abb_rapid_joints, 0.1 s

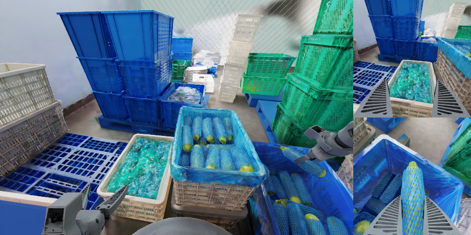R joints 67 -82 -140 -81 69 -38 14, 553 -609 444, 45 -11 -89, 25 -94 24, 53. L joints 129 -4 -9 -163 -6 17 -7, 328 261 540, 93 0 -38, 0 -100 1, 118. Base. Camera 34 25 995, 86 1 -51, 1 -100 0
T_ROB_R: MoveAbsJ [66.7,-81.7,-139.9,-81.5,68.5,-38.2,14.1], vmax, fine, tool0;
T_ROB_R: g_MoveTo 52.7;
T_ROB_L: MoveAbsJ [128.8,-4.1,-8.8,-163.2,-6.2,16.7,-6.6], vmax, fine, tool0;
T_ROB_L: g_MoveTo 118.2;
Set_base [0.0,0.0,0.0];

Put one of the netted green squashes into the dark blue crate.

T_ROB_R: MoveAbsJ [62.0,-81.7,-139.4,-81.5,74.9,-34.9,6.1], vmax, fine, tool0;
T_ROB_R: g_MoveTo 41.8;
